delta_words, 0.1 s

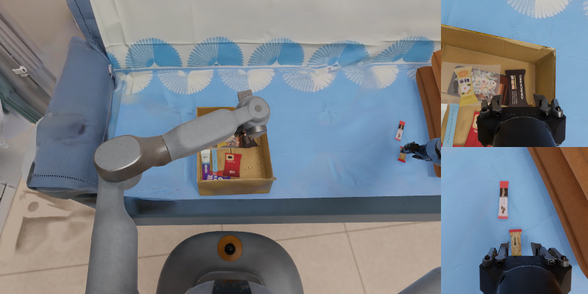R 710 940 385, 17 93 31, 89 0 -46, 43. L 86 878 451, 6 95 29, 98 -11 17, 62. Camera 966, -2 91 41, 100 2 0

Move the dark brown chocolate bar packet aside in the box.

R left 9 up 42 near 7 tipaway 0 open 1 L right 0 open 1
